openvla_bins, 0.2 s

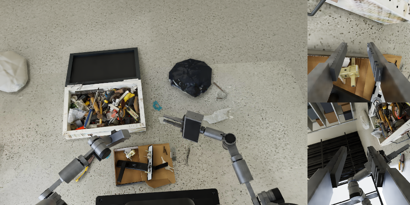R 59 78 1218, -92 -28 29, 2 69 72, 27. L -158 204 1388, 34 12 93, 86 -45 -25, 27. Camera 1428, -1 -46 -89

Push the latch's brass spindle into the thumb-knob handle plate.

128 128 128 128 128 128 74 138 168 108 99 137 105 72
